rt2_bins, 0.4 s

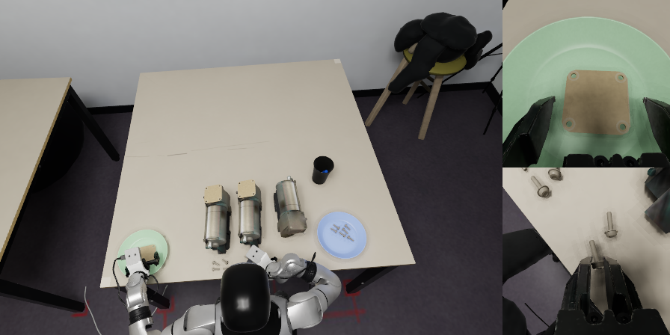R 187 -21 33, 36 44 -82, 77 -64 -1, 10. L 254 386 37, 77 13 -63, 17 -98 1, 81. Camera -86 -8 1174, 52 -2 -85, -7 -100 -2

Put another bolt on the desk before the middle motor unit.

0 127 135 122 129 127 129 255 128 128 128 128 128 128 0
